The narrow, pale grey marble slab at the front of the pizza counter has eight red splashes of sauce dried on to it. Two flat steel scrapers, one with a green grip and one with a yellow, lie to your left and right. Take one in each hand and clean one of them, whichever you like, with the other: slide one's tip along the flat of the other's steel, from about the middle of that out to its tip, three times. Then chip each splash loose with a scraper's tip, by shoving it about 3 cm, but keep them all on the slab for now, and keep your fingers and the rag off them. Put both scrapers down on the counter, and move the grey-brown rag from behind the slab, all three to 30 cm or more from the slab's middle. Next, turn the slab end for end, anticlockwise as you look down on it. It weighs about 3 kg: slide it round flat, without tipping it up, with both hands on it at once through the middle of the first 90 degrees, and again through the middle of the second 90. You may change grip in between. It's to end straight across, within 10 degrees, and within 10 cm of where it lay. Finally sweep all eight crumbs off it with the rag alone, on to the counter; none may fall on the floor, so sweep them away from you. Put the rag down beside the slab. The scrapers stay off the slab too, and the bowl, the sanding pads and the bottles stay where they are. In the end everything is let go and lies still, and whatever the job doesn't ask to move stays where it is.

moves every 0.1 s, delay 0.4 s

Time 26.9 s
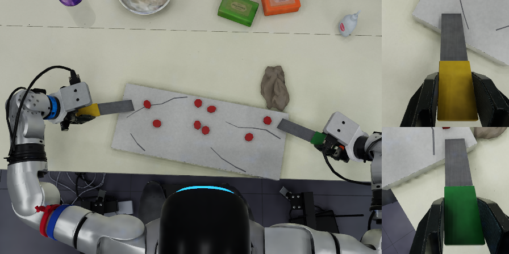C579 R573716287451582528556505583031e588668228 L445716298555582515530497405031e431670250

R485506501 L517507497
R487505500 L516507497
R487504499497501500490 L516507497
R496493496497501500490 L507495496
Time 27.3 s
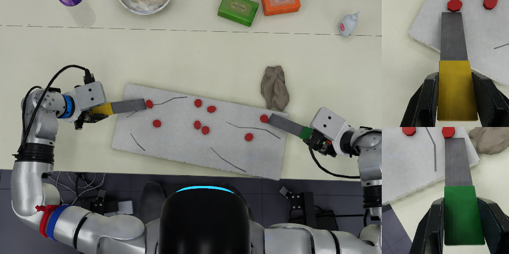C579 R568716289452583529555503583031e588669230 L452717298555582515530498405031e431670249

R505481494 L498483495e497485499
R506482496 L496484496e497486499
R502487501 L500493497
R499495501 L503502497
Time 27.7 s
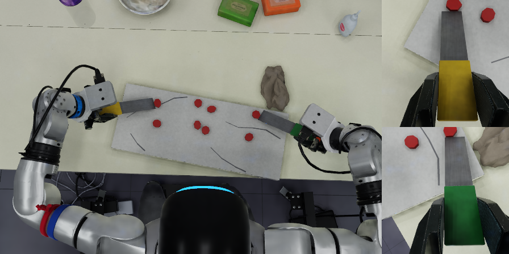C579 R562716291452583529555503583031e587670232 L457717299555582515530498405031e431670250

R500497501 L502501498
R500498501 L501501499
R500498501
R500498501
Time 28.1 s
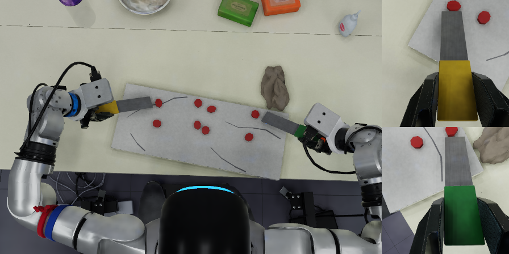C579 R564712290452584527556505583031e588667231 L456713298554583515531497405031e431667250

hold
hold
hold
hold
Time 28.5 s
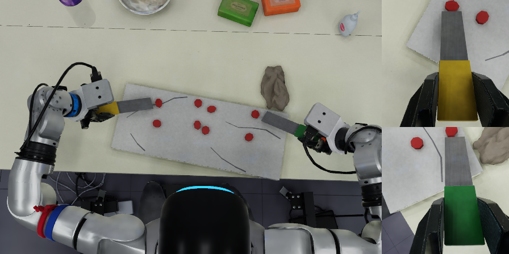C579 R564712290452583527556505583031e588667231 L456713298555583514530497405031e431667250

R505500500502503501490 L495500501501496499490
R511501501503506502490 L489501502502492498490
R520502502505511503490 L478501504504486496490
R526501505507515504490 L470500507507481496490
R530501505508517504490 L467499509509479495490
R531500506509517504490 L467498510510479495490
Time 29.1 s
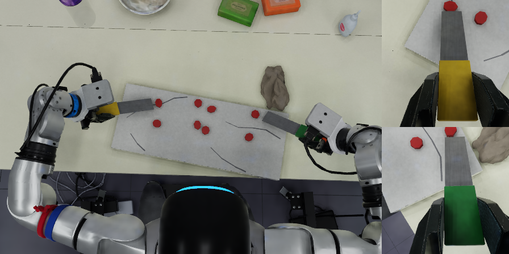C579 R565712289452583528558505582031e588667230 L456713297555582514531495405031e430667249

R532501505509517504490 L467497511510479495490
R532502505509517503490 L466497510509478495490
R533503504508518503490 L465497510509478495490
R533503503507518503490 L464497509509478496490
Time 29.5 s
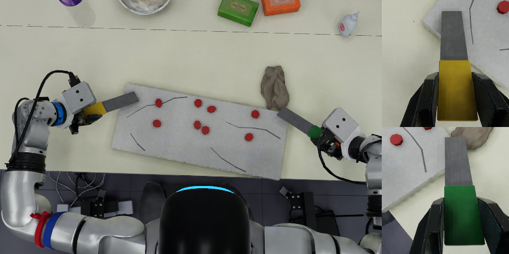C579 R573713290454579542571503571031e587670225 L448716299555578530551498414031e429667244

R533505501507518503490 L464498509509478496490
R532507499507517503490 L465500508508478496490
R528513495507517503490 L467505503508478495490
R526517492507517503490 L469510498508478496490
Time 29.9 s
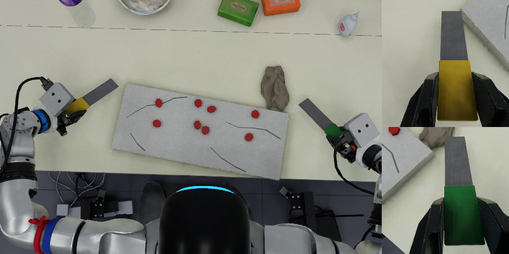C579 R583713292460572557582501557031e586673221 L439717302550572548569500427031e428667241

R524520490506517503490 L472514494508478496490
R524520490506517502490 L474514494509478496490
R523521489506517502490 L474515493509478496490
R523521489506517502490 L473515493509478496490
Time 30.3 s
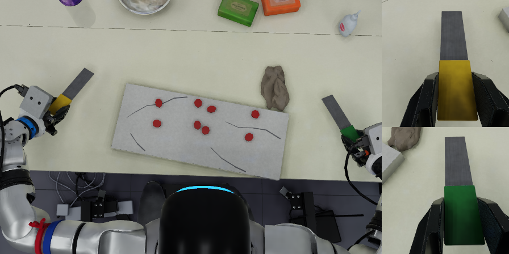C579 R595716292471563572594502535031e584679218 L428719305538564567587500451031e428671238

R518521491504512501490 L477517493507482498490
R512522494502508500490 L481519494505486499490
R506520495500503499490 L487518495502492500490
R501520495 L492516496500497502490
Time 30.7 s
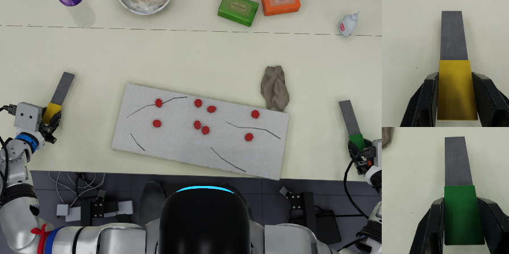C579 R602722289483556581598505517031e580684216 L421725304524557579596498472031e428675234

R499513496498499499524 L495511495498500503524
R497509496498498500524 L498508494497501503524
R496506496498498500520 L499505494497501502520
R496506496 L500505495497501501500
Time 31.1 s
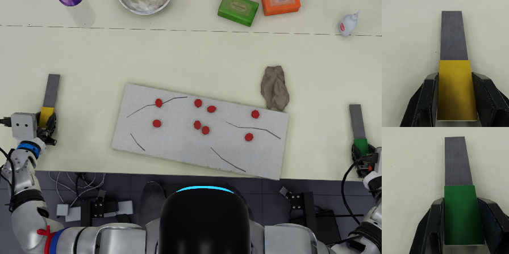C579 R608728288493551586600506505031e577688217 L415731305511549587599493491031e431682233

R497506496 L500506495497501501500
R497506496 L499506495497501501500
R497506496 L499505495497501501500
R497493497498500500505 L500492496498500501505
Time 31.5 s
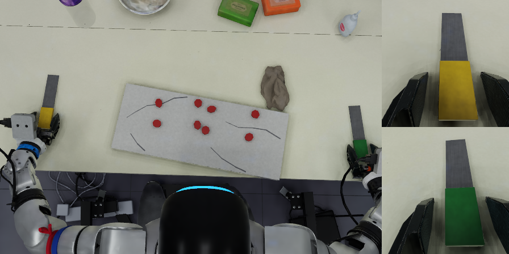C579 R608729288493551586600505505054e577689218 L414733305509548587600495492054e431683234

R498480498498500500505 L501479496498500500505
R499464505 L502464505
R501450515503501501500 L502450518504499498500
R500462514504500501500 L502463516504499498500
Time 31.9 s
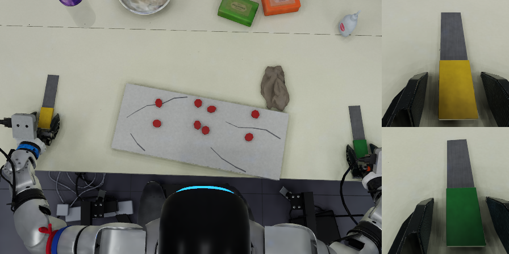C579 R608729288493551586600504506055e577689218 L414733304510549586599497490055e431682234

R500480507503501501500 L501482509503499498500
R502491503503501500500 L500492505503499498500
R503493503 L498492504503499499500
R503493503 L498493504503499500500
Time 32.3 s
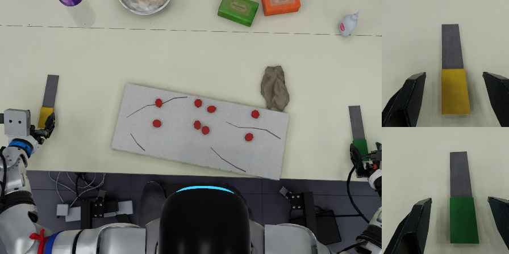C579 R607720288492555583600504506059e579684214 L414723304510553584599498490058e428675231

R503494503 L498493504503499500500
R502495502 L498494503
R501496501 L499495502
R501498501 L499496502
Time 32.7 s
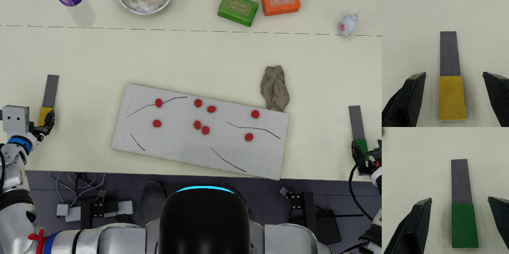C579 R607718288492555583600505506059e580683214 L414721305510553584599496490058e428673231

L499498501
hold
hold
hold
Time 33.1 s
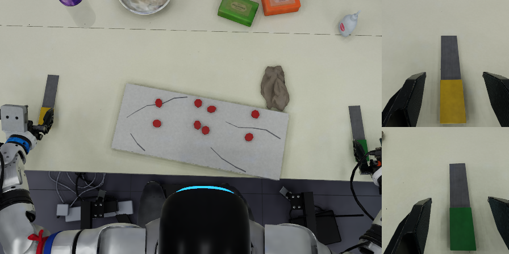C579 R608717289493553585600505506059e580683214 L414720306510551585599496490058e428673231

R488501507498501500523
R477501514497502500523
R465502519497502501513
R462504520496502501500
R461504521496502500500
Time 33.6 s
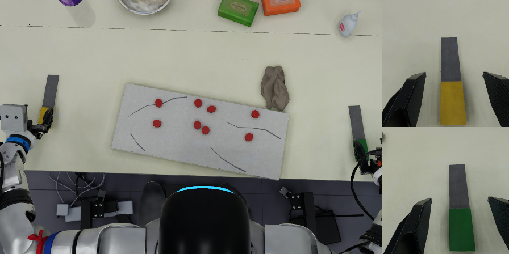C579 R608716289493553585600504506059e580683214 L414720306510550586599496490058e428673231

R471504514496501500500
R471504513496501501500
R468504516496501500500
R462504520496501500500
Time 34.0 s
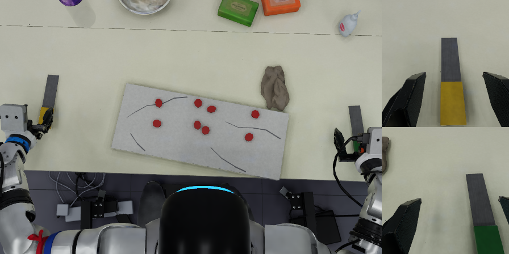C579 R600716296496555584600504502081e579685215 L414720306510550586599496490058e428673231

R471505513496501500500
R471506512495501500500
R468505515495501500500
R461504519495501500500
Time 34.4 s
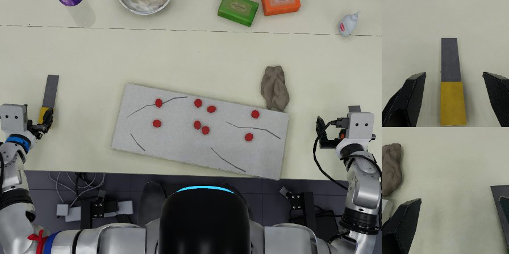C579 R588716304498557582600503500081e578689221 L414720306510550586599496490058e428673231

R471506512496501500500
R471506511496500499500
R471505513496500499500
R467502516496500499500
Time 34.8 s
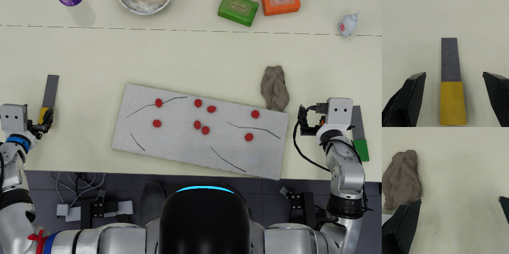C579 R578717311500560580600504497081e575693229 L414720306510550586599496490058e428673231

R473504512496500499500
R479504508497500499500
R483503507
R484502507498499499500
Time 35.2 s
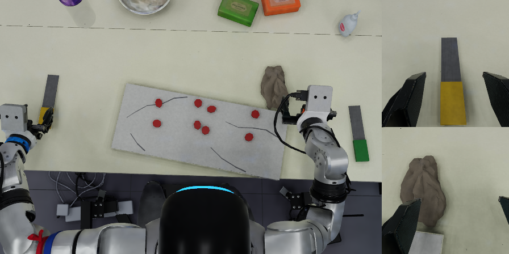C579 R569718316502563578600503494081e570697238 L414720306510550586599496490058e428673231

R485501507
R486501506
R487500505
R487499506499499499500
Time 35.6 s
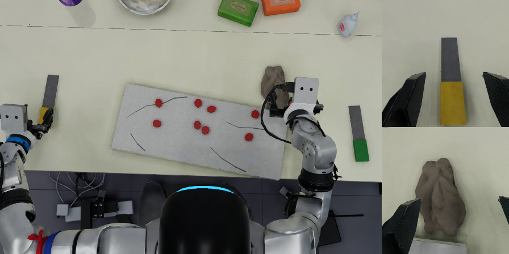C579 R563719319503565576600503493081e565698244 L414720306510550586599496490058e428673231

R487499506
R488499505e500497506
R492500504e503497503
R489498503
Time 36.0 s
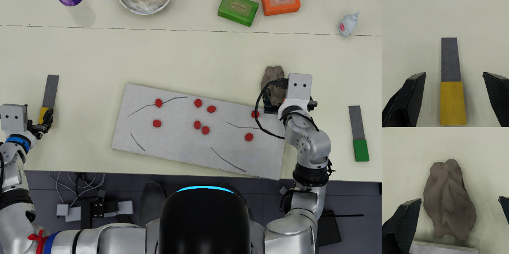C579 R560719321503567574600504493081e563698246 L414720306510550586599496490058e428673231

R490499502
R491497502
R491497503
R491498502
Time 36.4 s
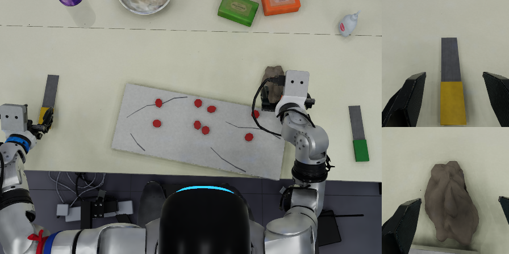C579 R560720322505568573600502491081e563698248 L414720306510550586599496490058e428673231

R494498502
R496498501
R498498501
hold
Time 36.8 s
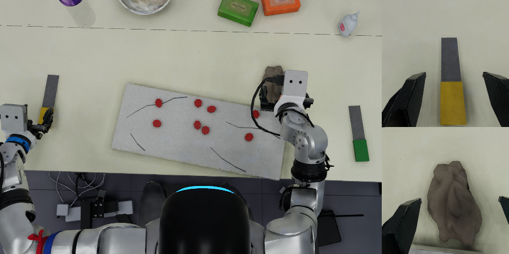C579 R558720322504568574600502492081e563698248 L414720306510550586599496490058e428673231

hold
hold
R501507504500501499500
R501513508500502499500
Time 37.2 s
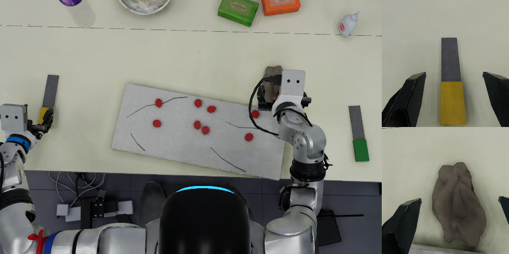C579 R557719323503567574600502493081e562698248 L414720306510550586599496490058e428673231

R503516509500503499500
R504510506
R503508505500502500500
R502508505
R502509505500502500500
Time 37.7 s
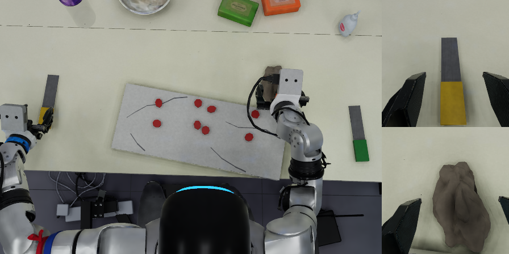C579 R557722324504567574600502493081e562698249 L414720306510550586599496490058e428673231

R502509505
R502508505500502499500
R502508505
R502506504
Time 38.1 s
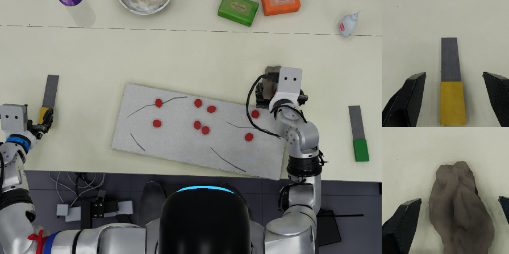C579 R558724326505567574600502491081e562698249 L414720306510550586599496490058e428673231

R502504502500501500460
R501501501501501500460
R501500501501501500460
R502500501501501500460
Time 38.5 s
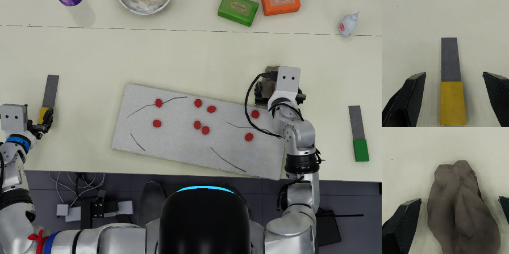C579 R558728327507568573599502489081e561698250 L414720306510550586599496490058e428673231

R502500500500501500460
R502501500500501500460
R501501500500501500460
hold
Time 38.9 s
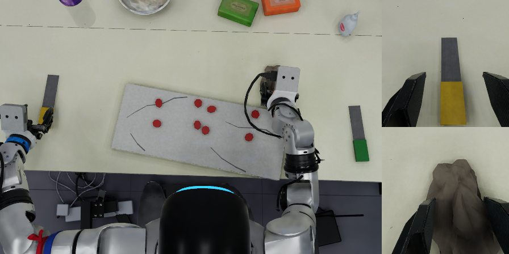C579 R558728328507567574599502489050e561698250 L414720306510550586599496490058e428673231

hold
hold
hold
R503491500500499500490
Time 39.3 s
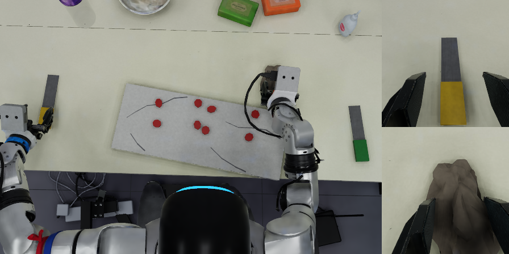C579 R558728328507567574599502488050e561698250 L414720306510550586599496490058e428673231

R506481501
R513472504500497500490
R518468507500496501490
R527479508500497501490
R531492509499497502490
R536498511
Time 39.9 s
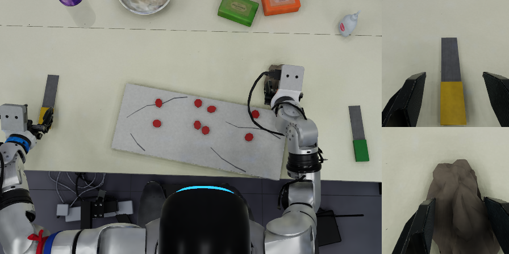C579 R561725328508567574599501488050e562697250 L414720306510550586599496490058e428673231

R526498510
R527502507
R532503506501498501490
R541503506
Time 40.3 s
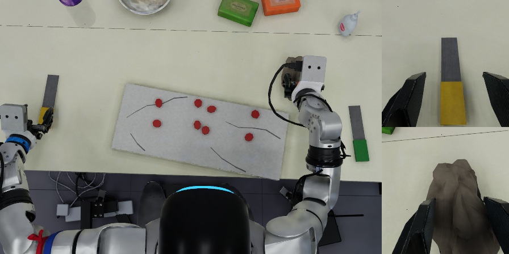C579 R571718330506568573600501491050e569690253 L414720306510550586599496490058e428673231

R528502505
R526509501500499499490
R529514499501498499490
R530512499
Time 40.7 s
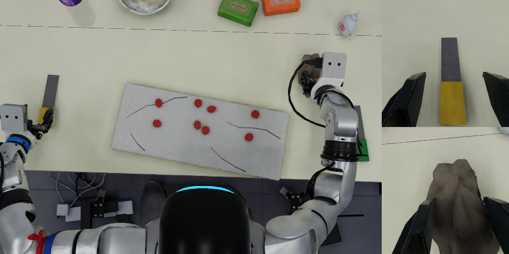C579 R582720332504568573600503493050e574685254 L414720306510550586599496490058e428673231

R518513500
R508514501
R504509501500500499529
R503502501500500499529
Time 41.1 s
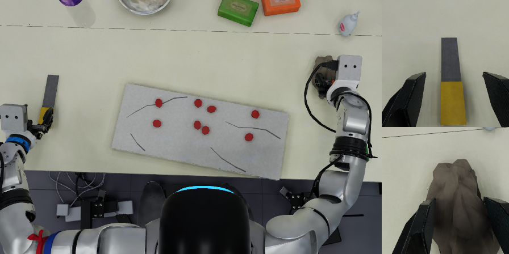C579 R591724332502568573600503494050e575682255 L414720306510550586599496490058e428673231

R502502499499500500523
R501499500500500500506
R501498500
R501497501
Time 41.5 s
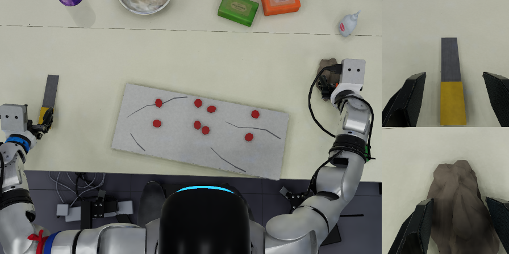C579 R594728332503567574600502494063e574682256 L414720306510550586599496490058e428673231

hold
R502487500
R501474500
R499463494
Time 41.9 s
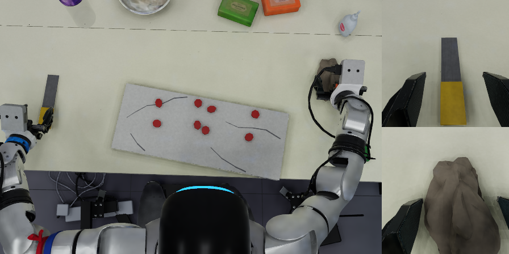C579 R594729332502567574600502495078e574682257 L414720306510550586599496490058e428673231

R497459486
R495472489
R494484497502499502500
R497495501
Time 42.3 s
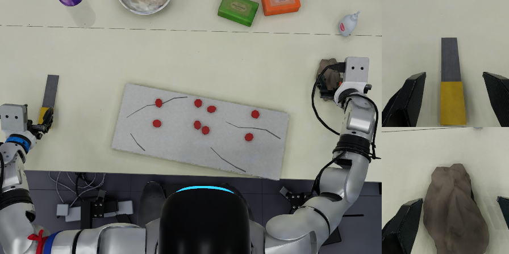C579 R595725332503568573600501495078e575681256 L414720306510550586599496490058e428673231

R500498500
R500497500
R500497501
R501498500
